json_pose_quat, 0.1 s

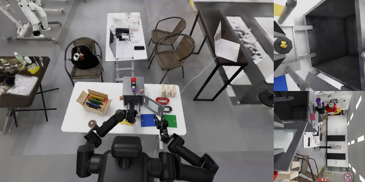R 439 -220 228, 97 24 -11, 24 -97 0, 39. L 501 -3 134, 60 -5 -79, -8 -100 1, 31. Camera -106 -48 1380, 56 2 -83, 6 -100 2
{"right": {"position": [0.439, -0.220, 0.228], "rotation": [0.079, -0.740, -0.090, -0.662], "gripper": 0.039}, "left": {"position": [0.501, -0.003, 0.134], "rotation": [0.016, 0.947, -0.035, 0.320], "gripper": 0.031}}

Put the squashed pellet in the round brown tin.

{"right": {"gripper": 0.040}, "left": {"position": [0.504, -0.001, 0.127], "rotation": [0.010, 0.951, -0.032, 0.308], "gripper": 0.032}}
